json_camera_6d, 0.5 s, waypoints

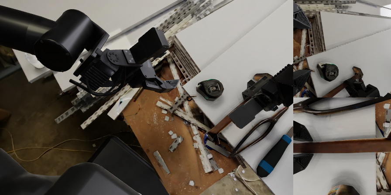R 343 9 785, 15 13 98, -62 -76 20, 25. L 67 -84 687, 65 -10 75, 38 90 -21, 84. Camera 943, 0 -23 -97
{"right": {"position": [0.343, 0.009, 0.785], "rotation": [-0.771, 0.636, 0.028, -0.620, -0.760, 0.195], "gripper": 0.025}, "left": {"position": [0.067, -0.084, 0.687], "rotation": [0.657, -0.420, -0.626, 0.377, 0.902, -0.209], "gripper": 0.084}}

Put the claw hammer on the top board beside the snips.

{"right": {"position": [0.343, 0.007, 0.785], "rotation": [-0.775, 0.632, 0.030, -0.616, -0.765, 0.188], "gripper": 0.000}, "left": {"position": [0.067, -0.084, 0.687], "rotation": [0.657, -0.420, -0.626, 0.377, 0.902, -0.209], "gripper": 0.084}}
